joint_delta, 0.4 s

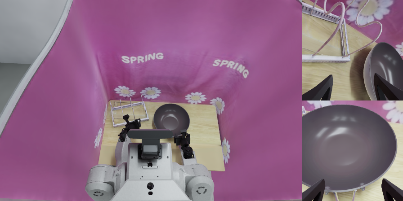R joints 39 -9 -4 130 -6 -34 4, 381 -248 163, 84 8 -54, 11 -99 2, 75. L joints -20 -5 -5 -123 42 47 -17, 480 95 190, 78 -35 -52, 6 -79 61, 56. Camera -90 14 1481, 51 -2 -86, -1 -100 2

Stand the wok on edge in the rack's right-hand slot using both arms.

R526477497517495475524501 L570523418568530515422501
